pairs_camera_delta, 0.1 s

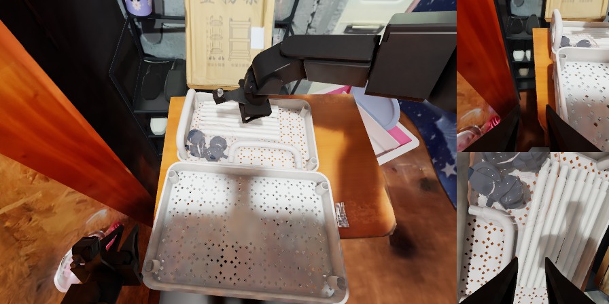R 47 -103 574, -21 37 90, -17 -92 34, 30. L -208 163 420, -1 -58 81, 100 1 1, 29. Base. Camera 558, 1 -50 -86

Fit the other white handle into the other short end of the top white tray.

R: position x=+10 y=+6 z=+3 rotation rx=-5.3 ry=+5.7 rz=+0.4 grip=+5 | L: position x=+0 y=+0 z=+0 grip=+1 | base forward=+0 left=+0 turn_left=+0.0
